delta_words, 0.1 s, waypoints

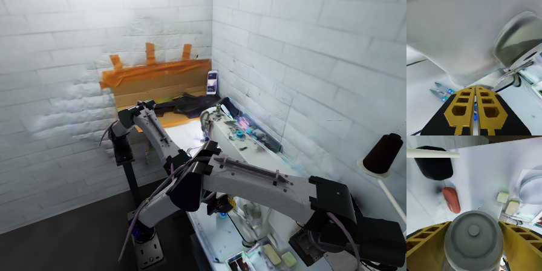R 285 515 262, 35 85 40, -79 50 -37, 74. L 101 622 432, 82 56 3, 3 1 -100, 0. Camera 680, 0 60 80, 100 0 0

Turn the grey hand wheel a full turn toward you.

R away 2 tipaway 10 tipright 18 close 6 L left 2 down 4 near 3 cw 1 tipleft 1
